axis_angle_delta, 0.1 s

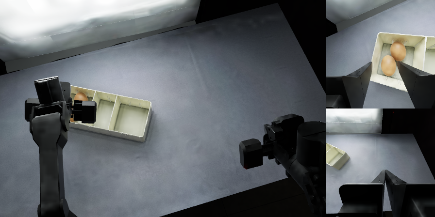R 352 -255 275, 74 -1 -67, -1 -100 1, 0. L 607 230 96, 54 6 -84, -23 -95 -21, 47. Camera 225 29 974, 32 -9 -94, -26 -97 0

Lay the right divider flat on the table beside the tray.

right position: 0.0 0.0 0.0
left position: 0.0 0.0 0.1; rotation: 0.60 -0.80 0.10 0.2; gripper: 4.8
